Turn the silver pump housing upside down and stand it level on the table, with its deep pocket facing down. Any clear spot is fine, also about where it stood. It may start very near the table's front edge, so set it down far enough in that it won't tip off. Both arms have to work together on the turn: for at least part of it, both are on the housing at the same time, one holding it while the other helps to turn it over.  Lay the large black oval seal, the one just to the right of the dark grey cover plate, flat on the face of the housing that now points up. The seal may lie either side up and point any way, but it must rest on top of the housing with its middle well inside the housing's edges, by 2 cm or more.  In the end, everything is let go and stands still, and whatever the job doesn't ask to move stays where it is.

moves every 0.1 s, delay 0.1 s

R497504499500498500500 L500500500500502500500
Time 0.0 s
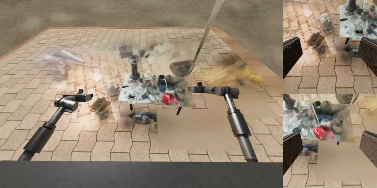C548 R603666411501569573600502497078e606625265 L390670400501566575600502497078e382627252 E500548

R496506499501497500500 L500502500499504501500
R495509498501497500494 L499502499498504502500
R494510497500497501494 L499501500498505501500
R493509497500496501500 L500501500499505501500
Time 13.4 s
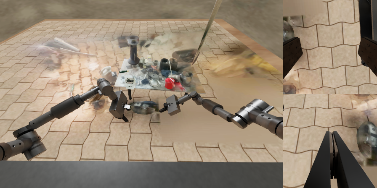C547 R539703393433575500502502600000e604603314 L476667359534594496490500401078e384609301 E500548

R510486497499501491500e525509488
R508487491500500491500e526508487
R504488484499500491500e526507486
R504490478499500491500e526506486
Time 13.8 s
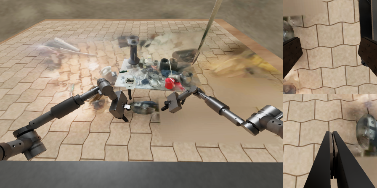C547 R542697389444583500504503600000e615607308 L476667359534594496490500401078e384609301 E500548

R501491474500501492500e525506485
R498491470500501493500e524505485
R499494468499500493500e521503487
R499496468499500494500e519502488
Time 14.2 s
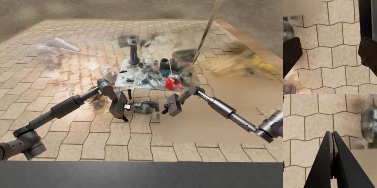C547 R541693377454589499506504600000e624608303 L476667359534594496490500401078e384609301 E500548

R499496471500501496500e517502489
R498496475500500497500e514502490
R499498480500500497500e509501494
R500500488e506501496
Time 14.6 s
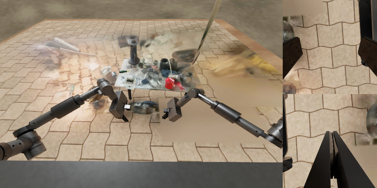C547 R540692367459591500507504600000e630609299 L476667359534594496490500401078e384609301 E500548

R500500495e503500499
hold
hold
hold
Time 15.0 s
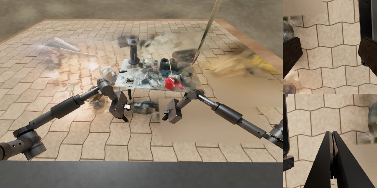C547 R541692365459591500507504600000e631609298 L476667359534594496490500401078e384609302 E500548

hold
L505500499499501500500e502497504
L517501495499503499500e504494510
L532503491500505498500e507490516
L542507486500506497500e510485522
L547510482499506497500e512480527
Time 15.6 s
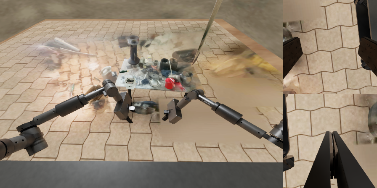C547 R541692365459591500507504600000e631609298 L489669354537593493483499401078e387605308 E500548

L545514480498505498500e516476530
L539519483499504500500e518473530
L529524488499502501500e519471530
L520526495499499502500e519469528
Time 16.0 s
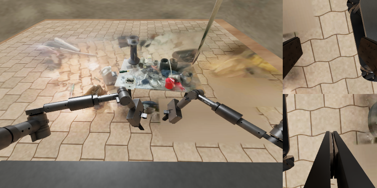C547 R541692365459591500507504600000e631609298 L506678346537592488478496403078e394595320 E500548

L511526503500497502500e518470525
L504524512502496502500e517471522
L497520520503494502500e515473518
L495515523503494502500e513478514
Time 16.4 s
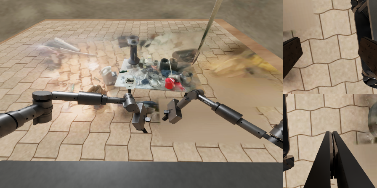C547 R541692365459591500507504600000e631609298 L508689350535593492485497401078e401584329 E500548

L495510521503496502500e511484509
L497505513502498501500e506490505
L498501505e502496502
hold
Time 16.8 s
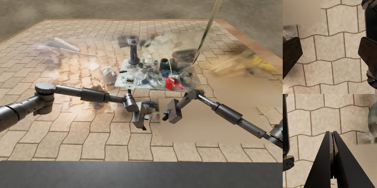C547 R541692365459591500507504600000e631609298 L506693356534594496489499401078e405578332 E500548

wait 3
B505501499
B509503499
B514504500
B517506500
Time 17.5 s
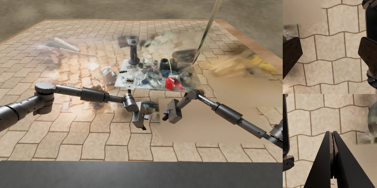C547 R541692366459591500507504600000e631609299 L506693357534594496489499401078e404578333 E500548

B518506500
B518507500
B518507500
B518507500
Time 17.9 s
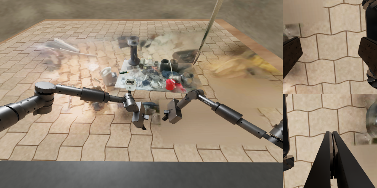C548 R541696362459591500508504600000e631613295 L506696353534594496489499401078e405582330 E500548

B518506500
B517506500
B517506500
B517506500
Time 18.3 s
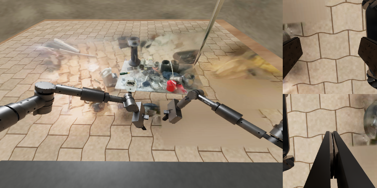C548 R541697361459591500508504600000e631614293 L506698352534594495488499401078e405583329 E500548

B518507499
B518507499
B518507500
B518506500
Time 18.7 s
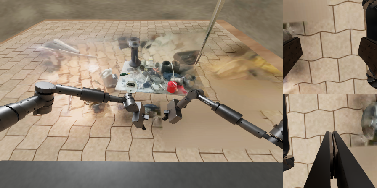C548 R543695366459591500508504600000e633612299 L508696357534594496489499401078e406581334 E500548

B518506500
B518506500
B518507500
B518507500
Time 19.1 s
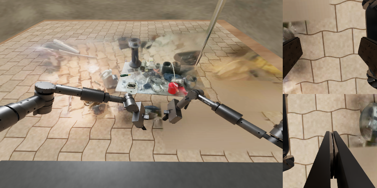C548 R543693360459591500508504600000e633610292 L508693351534594495488499401078e406579328 E500548

B517507500
B517506500
B517506500
B518506499
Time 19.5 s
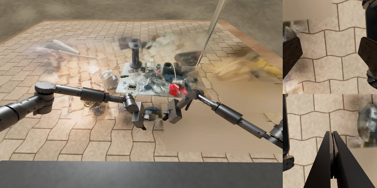C548 R538693361459591500508504600000e628610293 L503694352534594495488499401078e402579329 E500548

B518506499
B518507500
B518507500
B518507500
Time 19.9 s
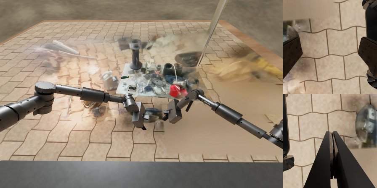C548 R543695361459591500508504600000e632612293 L507695352533594495488499401078e406581329 E500548

B518506500
B518506500
B517506500
B517507500
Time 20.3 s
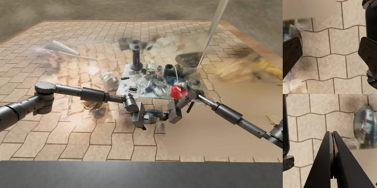C548 R546695360459591500509504600000e635612291 L510695351533594495487499401078e409581329 E500548

B517507500
B518507500
B518506500
B518506499
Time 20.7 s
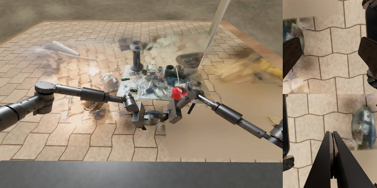C547 R539689365459591500507504600000e629606298 L504690356534594496489499401078e403575332 E500548

B518506499
B518506500
B518507500
B518507500
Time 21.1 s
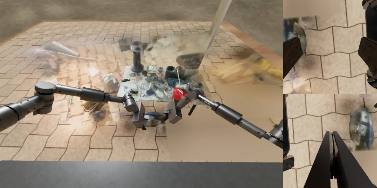C548 R543696363459591500508504600000e633613295 L508697355533594495488499401078e406582332 E500548

B518507500
B518507500
B517506500
B517506500
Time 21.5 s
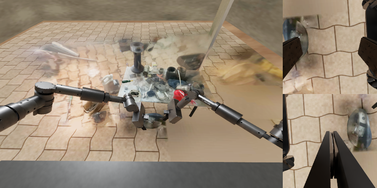C547 R539694361459591500507504600000e630610294 L504694352534594496489499401078e403580328 E500548

B517506499
B518506500
B518507500
B518507500
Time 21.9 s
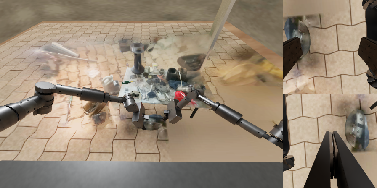C548 R542696363459591500508504600000e632612295 L507696354534594495488499401078e406582331 E500548

B518507500
B518507500
B518506500
B518506499
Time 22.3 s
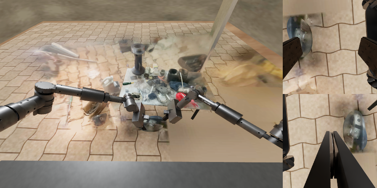C548 R543695359459591500507504600000e634612291 L508695350534594496489499401078e407581326 E500548

B518506499
B517506500
B517507500
B517507500
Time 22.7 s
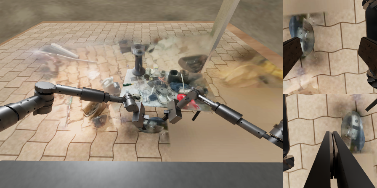C548 R542695361459591500508504600000e632612293 L507695352533594495488499401078e405581329 E500548

B518507500
B518506500
B518506500
B518506500
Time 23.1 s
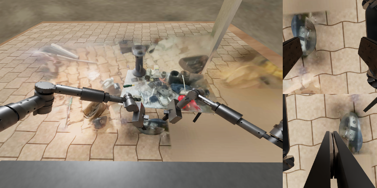C548 R541693362459591500508504600000e630610293 L506694353533594495488499401078e404579330 E500548

B518507499
B518507499
B518507500
B518506500
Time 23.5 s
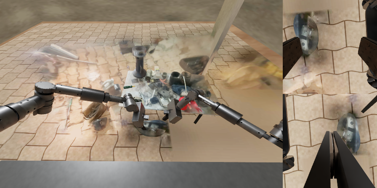C548 R539696362459591500507504600000e629613294 L504697352534594496489499401078e403582329 E500548

B517506500
B517506500
B517507500
B518507500
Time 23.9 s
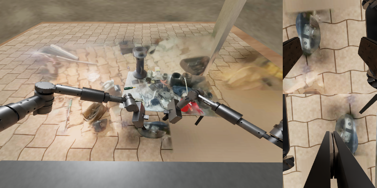C548 R540696359459591500508504600000e630612292 L505696350534594496489499401078e404582327 E500548

B518507500
B518506500
B518506500
B518506500
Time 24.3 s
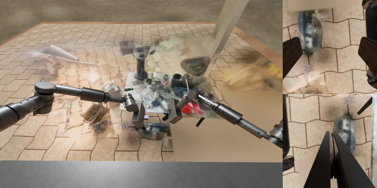C547 R542693361459591500507504600000e633610294 L507693352534594496489499401078e406579328 E500548

B518507499
B518507500
B518507500
B518506500
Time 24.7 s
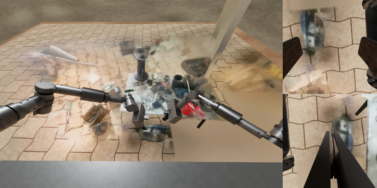C547 R542691361459591500508504600000e632608293 L507692352533594495488499401078e406577330 E500548

B518506499
B518506500
B517506500
B517507500
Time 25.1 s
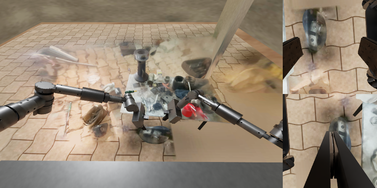C548 R545698362459591500508504600000e635615294 L510699353534594496488499401078e408585330 E500548

B517507500
B518507499
B518507499
B518506500
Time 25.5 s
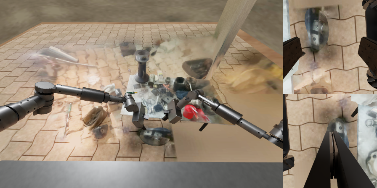C547 R540693362459591500508504600000e629610294 L504693353533594495488499401078e403579331 E500548

B518506500
B518506500
B518506500
B518507500
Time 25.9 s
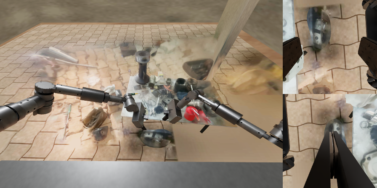C548 R536698362459591500507504600000e626615295 L501699353534594496489499401078e399584329 E500548

B518507500
B518507500
B517507499
B517506499
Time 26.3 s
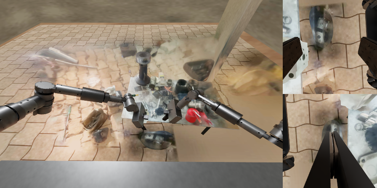C548 R542693361459591500508504600000e632610294 L507694352534594496489499401078e405580329 E500548

B517506500
B518506500
B518506500
B518507500
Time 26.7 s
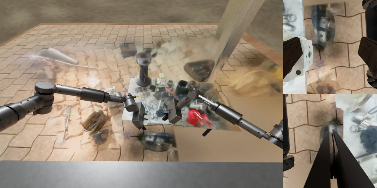C548 R537697358459591500508504600000e627613290 L502697349533594495488499401078e401583327 E500548

B518507500
B518507500
B518506500
B518506500
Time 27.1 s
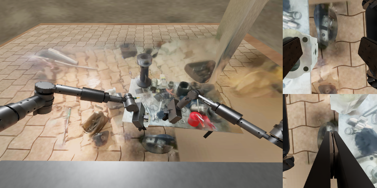C548 R538700360459591501510504599000e627617291 L503701352533594495487499401078e401586330 E500548

B517506499
B517507500
B517507500
B518507500
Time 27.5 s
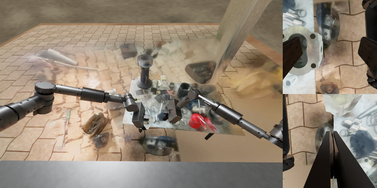C548 R541695361459591501510504599000e630612292 L506695353533594495487499401078e404581331 E500548

B518506499
B518506500
B518506500
B518506500
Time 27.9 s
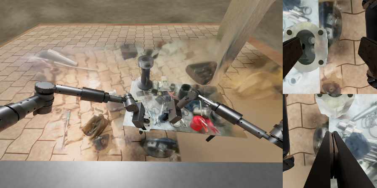C548 R539696359459591500508504600000e629613292 L504696350534594496489499401078e402582326 E500548

B518507500
B518507499
B518507499
B517507500
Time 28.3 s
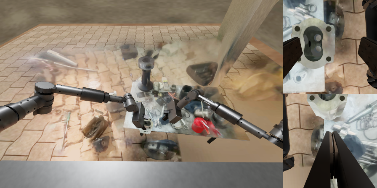C547 R542692363459591500508504600000e632609295 L507693354533594495488499401078e405578331 E500548

B517506500
B517506500
B518506500
B518506500
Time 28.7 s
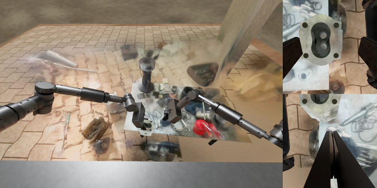C547 R542694361459591500508504600000e631611293 L506695352533594495488499401078e405580329 E500548

B518507500
B518507500
B518507499
B518506499
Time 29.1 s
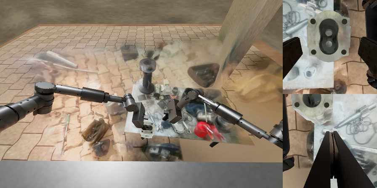C549 R543695359459591501509504599000e632612290 L508696350533594495487499401078e406582329 E500548

B518506500
B518506500
B518507500
B518507500
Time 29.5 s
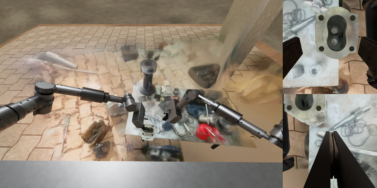C548 R542697359459591500508504600000e632614291 L507697350533594495488499401078e406583327 E500548

B517507499
B513505500
B508503500
hold
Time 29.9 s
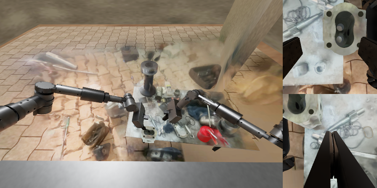C548 R546692363459591500507504600000e636609295 L511693353534594496489499401078e409578329 E500548

hold
hold
hold
L501502500500500500476
R501500500 L502504500500500500476
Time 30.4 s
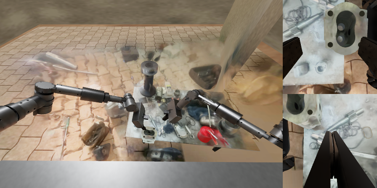C547 R542692361459591500508504600000e631609293 L506693352534594495488499401063e406579329 E500548

R502501500 L505508499500500500492
R502502501 L506511499
R501502500 L504507499
R501501500 L504508499
